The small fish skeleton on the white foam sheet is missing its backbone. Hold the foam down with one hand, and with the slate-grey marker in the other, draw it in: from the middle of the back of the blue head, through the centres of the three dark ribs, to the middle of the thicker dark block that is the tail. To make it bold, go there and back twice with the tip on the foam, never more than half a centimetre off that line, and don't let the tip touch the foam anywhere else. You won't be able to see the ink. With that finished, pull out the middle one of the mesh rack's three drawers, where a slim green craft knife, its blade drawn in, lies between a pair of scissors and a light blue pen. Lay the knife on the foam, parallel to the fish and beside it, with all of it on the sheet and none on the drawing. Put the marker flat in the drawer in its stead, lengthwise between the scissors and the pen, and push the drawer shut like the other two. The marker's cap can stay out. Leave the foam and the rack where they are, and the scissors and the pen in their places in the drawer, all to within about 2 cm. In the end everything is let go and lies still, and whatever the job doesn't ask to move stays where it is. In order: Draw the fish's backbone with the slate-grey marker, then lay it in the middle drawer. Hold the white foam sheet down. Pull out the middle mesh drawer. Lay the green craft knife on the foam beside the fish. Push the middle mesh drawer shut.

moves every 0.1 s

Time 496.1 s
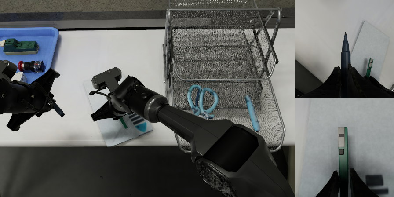C555 R473671359475588540587502549010 L437640345509586550560455566011

R502513502
R502512501
R502511501
R502510502
R501508502
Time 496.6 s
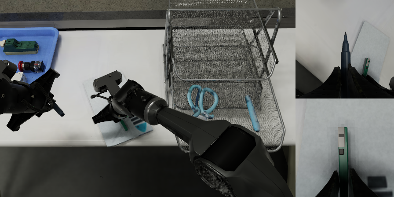C555 R473674359475588540587502549010 L437640345509586550560455566011

R501506501
R502504501
R502503501
R502503501
R502503501
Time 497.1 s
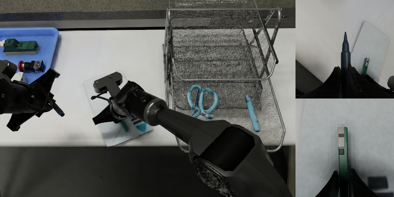C555 R473675359476588540587502549010 L437640345509586550560455566011

R501502501
hold
hold
hold
hold
